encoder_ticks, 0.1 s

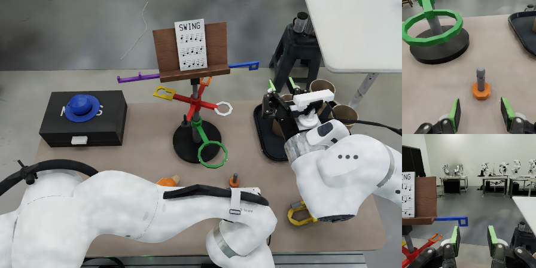R joints 22 -37 2 -144 -138 157 143, 502 -207 418, 99 15 0, 15 -99 -1, 45. L joints -29 32 -46 -117 95 105 -134, 370 -120 45, 86 5 -50, 6 -100 0, 62. Camera -1 -8 982, 54 0 -84, -2 -100 -1
2293,1632,2070,409,480,3839,3672,45,1712,2408,1522,711,3126,3241,528,62

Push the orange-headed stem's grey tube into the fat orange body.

2293,1632,2070,409,480,3839,3672,45,1711,2418,1530,719,3135,3244,528,62
